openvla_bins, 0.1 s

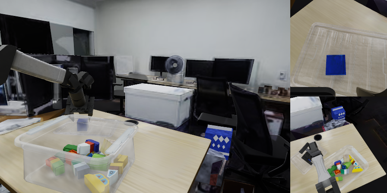R -315 115 848, -13 59 80, 99 1 15, 73. Camera 401, 3 -97 -23

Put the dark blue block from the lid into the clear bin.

128 129 128 128 128 128 253
